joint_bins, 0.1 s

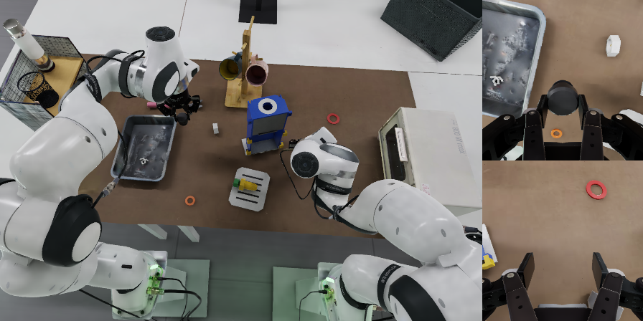R joints -9 -18 34 -152 -56 156 80, 474 -227 118, 62 -23 -75, -12 -97 20, 67. L joints -7 -6 -13 -118 -2 110 -29, 492 239 208, -4 3 -100, 23 -97 -4, 40. Camera -40 12 1045, 41 1 -91, 6 -100 1

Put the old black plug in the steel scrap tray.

128 134 125 133 137 122 117 197 130 127 130 124 129 131 127 0
